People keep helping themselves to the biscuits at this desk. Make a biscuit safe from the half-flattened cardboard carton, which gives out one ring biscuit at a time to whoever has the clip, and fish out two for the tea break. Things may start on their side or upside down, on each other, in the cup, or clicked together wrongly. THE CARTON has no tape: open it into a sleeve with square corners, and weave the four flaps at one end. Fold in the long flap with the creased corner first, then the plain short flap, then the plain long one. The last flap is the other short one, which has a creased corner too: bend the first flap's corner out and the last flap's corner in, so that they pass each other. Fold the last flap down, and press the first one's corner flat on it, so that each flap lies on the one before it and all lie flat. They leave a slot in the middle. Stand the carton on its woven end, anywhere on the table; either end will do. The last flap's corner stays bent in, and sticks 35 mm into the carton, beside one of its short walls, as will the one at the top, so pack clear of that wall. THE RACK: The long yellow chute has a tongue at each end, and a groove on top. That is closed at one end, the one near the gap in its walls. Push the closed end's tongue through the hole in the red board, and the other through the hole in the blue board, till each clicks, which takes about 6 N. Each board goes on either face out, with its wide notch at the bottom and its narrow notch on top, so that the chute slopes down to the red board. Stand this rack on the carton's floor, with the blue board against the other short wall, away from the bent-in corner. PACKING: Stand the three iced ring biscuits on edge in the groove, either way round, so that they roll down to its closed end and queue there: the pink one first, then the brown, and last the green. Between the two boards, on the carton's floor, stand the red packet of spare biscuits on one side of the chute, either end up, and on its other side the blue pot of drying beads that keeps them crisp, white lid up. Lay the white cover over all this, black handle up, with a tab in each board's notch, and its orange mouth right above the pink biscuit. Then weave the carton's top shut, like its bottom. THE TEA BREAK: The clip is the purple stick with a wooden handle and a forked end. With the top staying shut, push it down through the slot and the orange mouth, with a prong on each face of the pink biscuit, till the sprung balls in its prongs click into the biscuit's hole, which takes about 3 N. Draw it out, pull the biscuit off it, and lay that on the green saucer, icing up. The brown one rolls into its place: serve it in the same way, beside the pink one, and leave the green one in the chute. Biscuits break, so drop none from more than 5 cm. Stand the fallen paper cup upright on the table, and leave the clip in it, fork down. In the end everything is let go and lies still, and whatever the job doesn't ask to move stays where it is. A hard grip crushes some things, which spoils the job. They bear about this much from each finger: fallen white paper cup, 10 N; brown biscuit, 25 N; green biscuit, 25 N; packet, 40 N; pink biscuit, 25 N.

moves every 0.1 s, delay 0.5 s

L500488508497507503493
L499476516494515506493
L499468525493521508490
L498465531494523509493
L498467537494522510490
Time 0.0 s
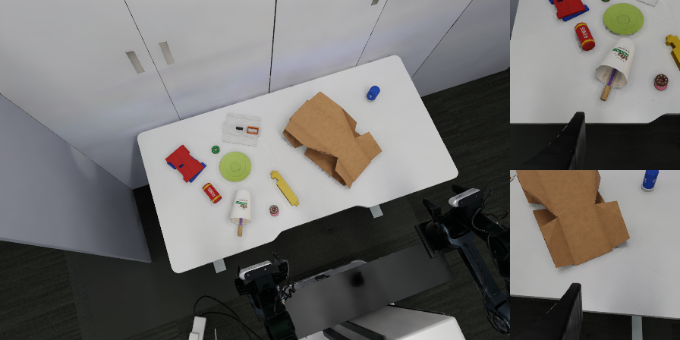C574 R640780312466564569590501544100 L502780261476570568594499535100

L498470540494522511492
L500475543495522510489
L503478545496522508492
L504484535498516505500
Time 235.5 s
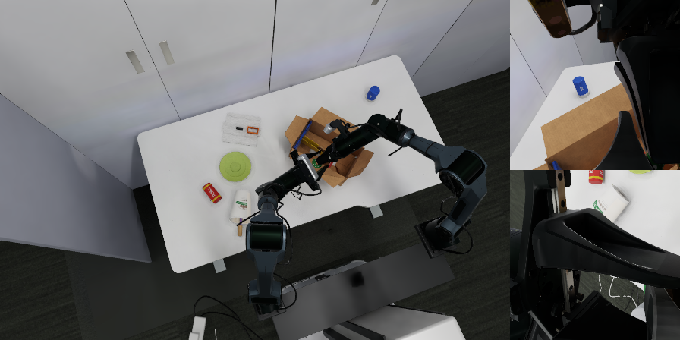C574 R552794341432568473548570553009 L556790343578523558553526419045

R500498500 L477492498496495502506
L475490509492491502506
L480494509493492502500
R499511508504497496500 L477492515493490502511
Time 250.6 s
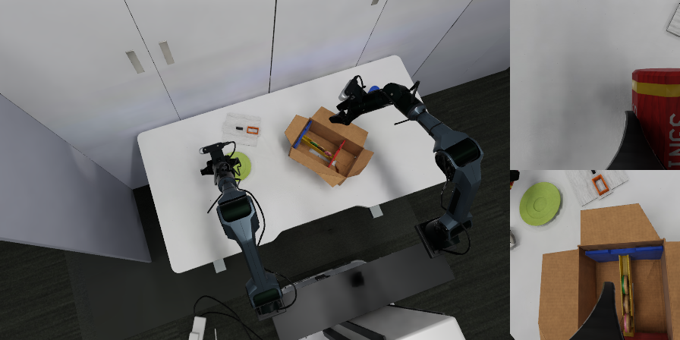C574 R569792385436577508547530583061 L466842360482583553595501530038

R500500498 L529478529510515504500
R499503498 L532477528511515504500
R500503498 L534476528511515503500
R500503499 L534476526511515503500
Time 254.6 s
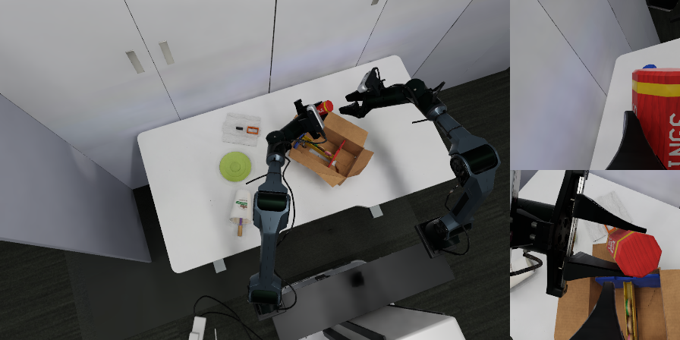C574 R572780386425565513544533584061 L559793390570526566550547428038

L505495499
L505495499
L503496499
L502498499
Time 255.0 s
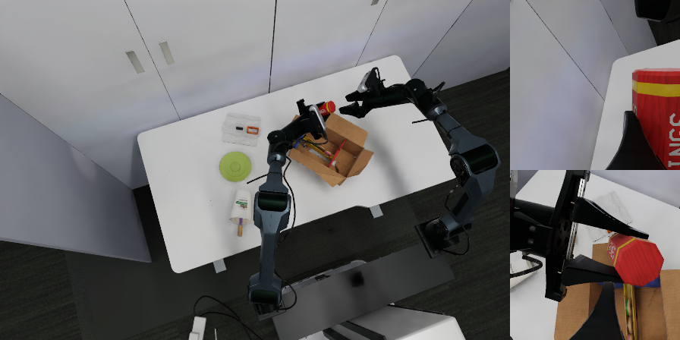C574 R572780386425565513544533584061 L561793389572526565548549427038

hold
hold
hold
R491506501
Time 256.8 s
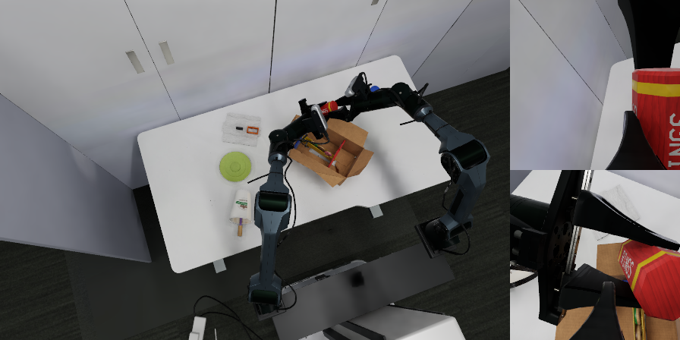C574 R564788386426566511543534584061 L562792389573526564547549427038

R496494503502501500494
R496495503502501500488
R497497502502500500488
R499498502502500500488
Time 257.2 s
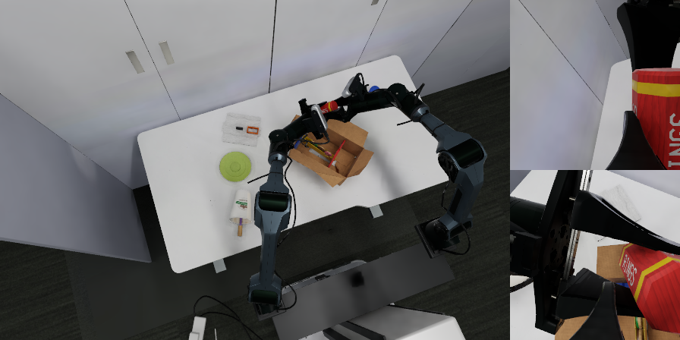C574 R563789386426566511543534584061 L562792389573525564547549427038

R500499501501500500488
R500500500501500500488
R500500499500499500488
R500500499500499500494
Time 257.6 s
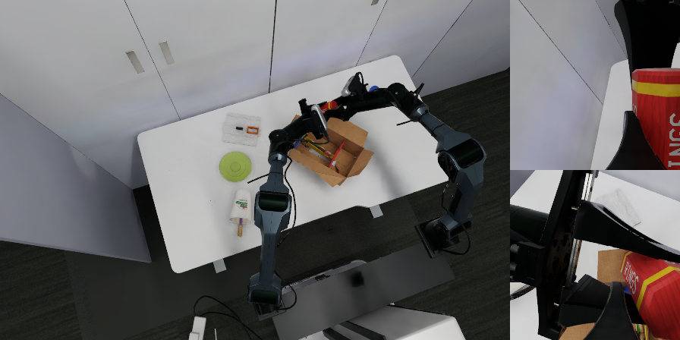C574 R562788386426566512543534584047 L562792389573525564547549427038

R500500499500499500494
R500500499500499500494
R500500499500500500504
hold
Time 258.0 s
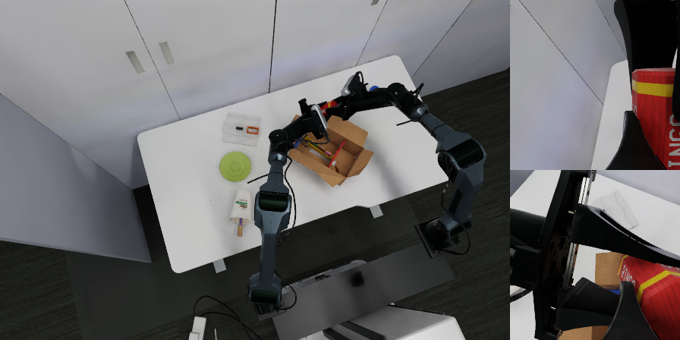C574 R562788387426566513544533584040 L562791389573525564547549427038

hold
L500501500500500500514
L499501500500500500513
L499501500500500500507
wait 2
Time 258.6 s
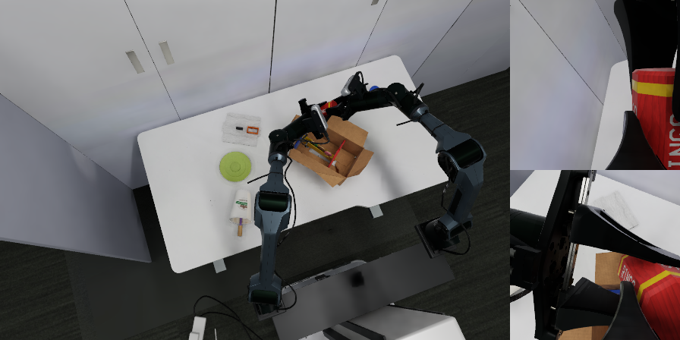C574 R562788387426566513544533584040 L562791389573525564547549427038

hold
hold
hold
L488497492
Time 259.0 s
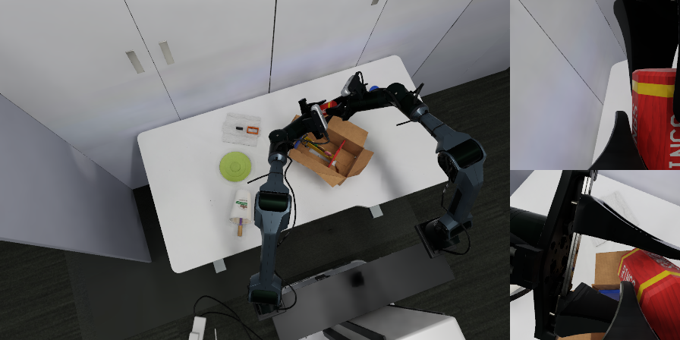C574 R562788387426566513543533584040 L562791389573525564547549427049

L476493483499498499500
L479492486
L482489491496494496500
L486489492492490493500
R497505494504493496500 L488490491488487491500
R494511487507486492500 L486491493486484490500
R492516481509481489500 L486494492485483489500
R491519480510479488500 L486496490484483489500
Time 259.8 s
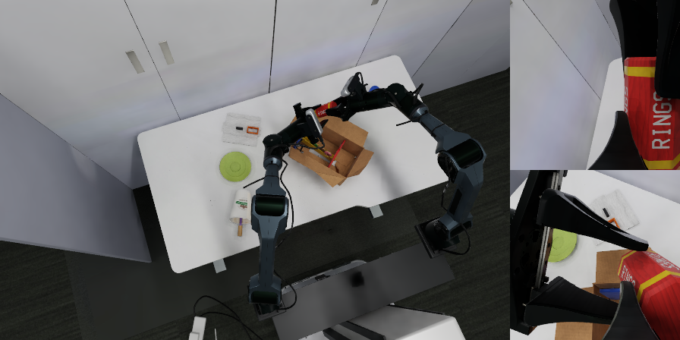C574 R562789386426566512543533584040 L556790384572526564549547427049

R493522480509478488500 L486498488484483489500
R495522481509478488500 L485500487484483489500
R497522482510478488500 L485501485484483489500
R497521482510478488500 L484503484484483489500
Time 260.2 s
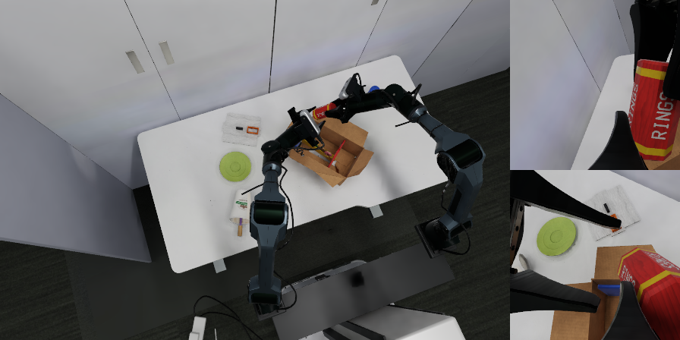C574 R561790385428569511539527588040 L553787380566527570561534429049

R498521483510477488500 L483505482484483489500
R499520483509477488500 L483506480484483489500
R500520484509478487500 L483508478483483489500
R501520485509478488500 L483509476483483489500
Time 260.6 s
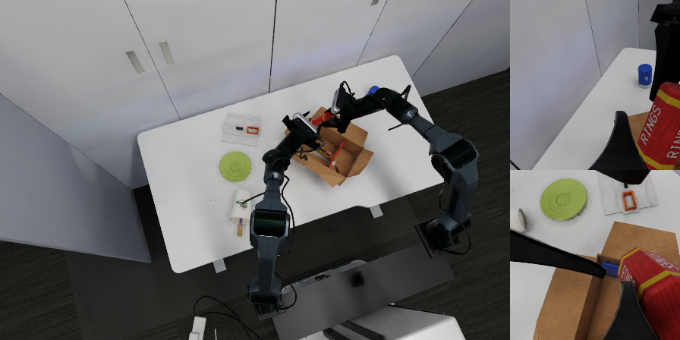C574 R559796378435576502520514597040 L549786376557532576577514437049

R502519486509478488500 L483510474484483490500
R503519487509477488500 L483511473484483490500
R503518489508477487500 L483513471484483490500
R504518489508477487500 L484514470484483490500
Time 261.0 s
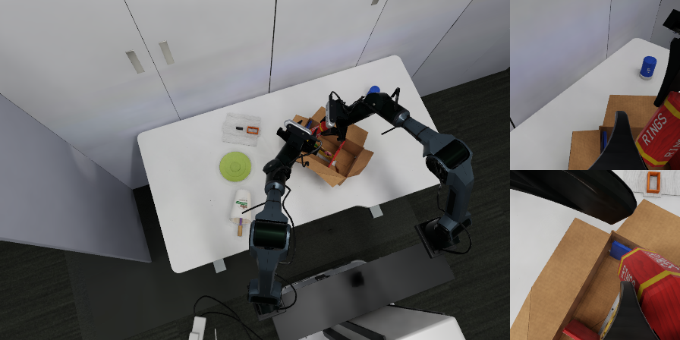C574 R558801372445584497497502600040 L544786369547538580587494451049

R505517490508478487500 L485515469484483490500
R506517491508478488500 L486516468484483490500
R506516492508478488500 L487516468484482490500
R506515493508478487500 L488516468484482490500
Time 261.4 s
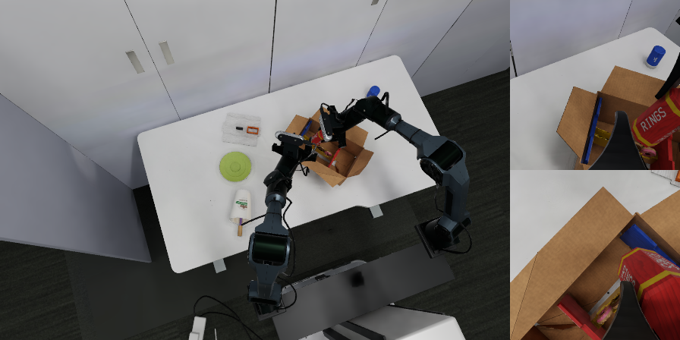C574 R558807367459591494470493595040 L538789359536548580593474473049

R505520495506481488500 L490516469484483491500
R505524497504485489500 L492516469484483491500
R504532499500491491500 L494516468483483491500
R503538501498495493500 L495516467483483491500
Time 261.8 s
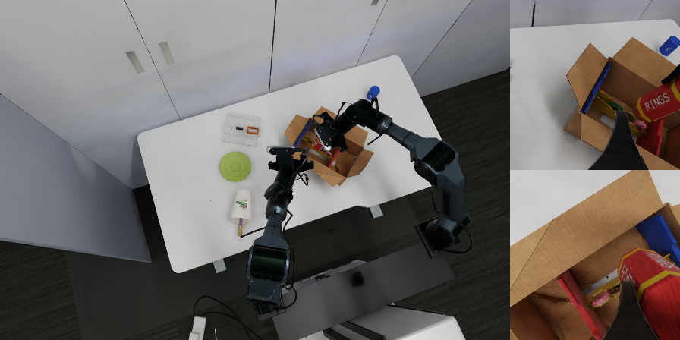C574 R559811364472596494448490585040 L534794348528558577592461496049

R503538500497497494500 L496515468484484491500
R503534500498498495500 L497514471485486493500
R502528501498498496500 L498512476487489494500
R500518503 L499508484491493497500
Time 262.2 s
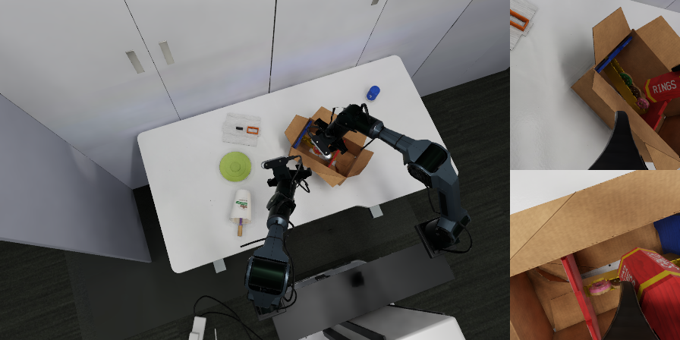C574 R559816362481598495434491575040 L532797339521566572587453517049

R500510503 L499507486493495498500
R500505503 L499506486494496499500
R500503503 L499506486494495499500
R500503503 L499506487494495499500
